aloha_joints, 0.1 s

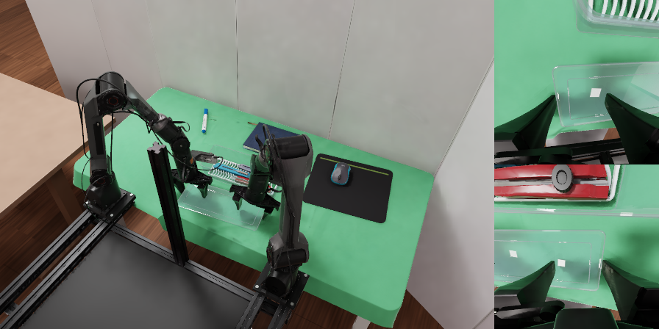R joints 42 102 -40 8 30 28, 185 -113 19, -3 12 -99, 11 -99 -13, 80. L joints -46 101 -37 -11 24 -43, 166 101 19, 0 -14 -99, 12 -98 14, 80. Camera -523 -464 1054, 62 32 -72, 46 -89 0
[-0.805, 1.770, -0.646, -0.201, 0.426, -0.753, 0.80, 0.732, 1.780, -0.706, 0.137, 0.521, 0.496, 0.80]

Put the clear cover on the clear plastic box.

[-0.831, 1.625, -0.705, -0.138, 0.602, -0.839, 0.80, 0.754, 1.657, -0.775, 0.125, 0.690, 0.541, 0.80]
